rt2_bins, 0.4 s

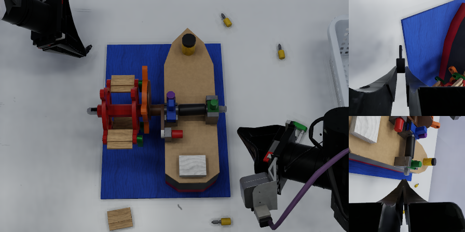R 256 -114 149, 34 85 -40, 54 18 83, 0. L 465 201 62, 19 -58 -79, -10 -82 57, 12. Camera 4 4 860, 37 0 -93, 2 -100 1

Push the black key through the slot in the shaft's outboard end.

0 128 128 128 128 128 128 255 121 126 131 123 168 167 255
